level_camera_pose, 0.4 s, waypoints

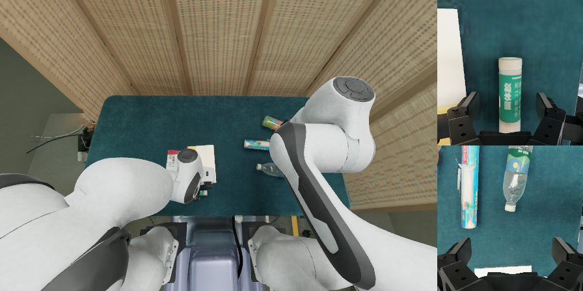R 234 560 210, -2 100 2, 0 2 -100, 85. L -94 858 95, 2 97 -25, 3 -26 -97, 60. Camera 888, 1 93 37, 100 -1 0
R558640303498600502500502400085 L477714274502597475503474403060

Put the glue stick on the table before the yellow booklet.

L476694279501597474504474403062
